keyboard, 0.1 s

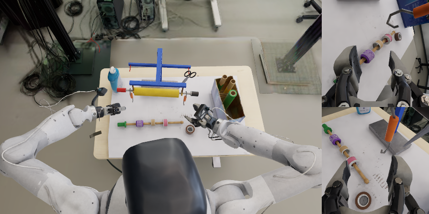R 151 1027 417, -76 29 58, 59 -6 81, 64. L -194 1075 456, 82 44 37, 56 -76 -34, 47. Camera 1213, 1 92 40, 100 -1 0

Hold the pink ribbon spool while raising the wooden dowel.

R> a4 f4 s3 q2 l3 L> a2 f6 s3 k5 q4 j1
